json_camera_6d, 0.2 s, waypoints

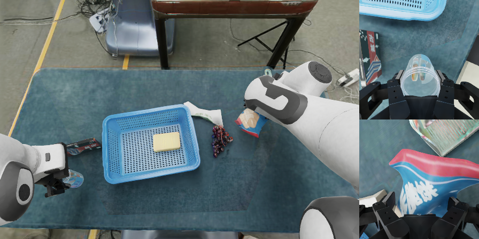R 301 -32 836, -15 27 95, 83 55 -2, 80. L -367 184 674, 4 41 91, 29 87 -40, 49. Camera 853, -1 -41 -91
{"right": {"position": [0.301, -0.032, 0.836], "rotation": [0.534, -0.788, 0.307, 0.832, 0.554, -0.024], "gripper": 0.080}, "left": {"position": [-0.367, 0.184, 0.674], "rotation": [0.956, -0.282, 0.087, 0.292, 0.867, -0.405], "gripper": 0.049}}

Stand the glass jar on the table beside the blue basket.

{"right": {"position": [0.301, -0.044, 0.809], "rotation": [0.537, -0.786, 0.306, 0.831, 0.555, -0.033], "gripper": 0.080}, "left": {"position": [-0.385, 0.198, 0.690], "rotation": [0.963, -0.248, 0.102, 0.268, 0.876, -0.401], "gripper": 0.009}}
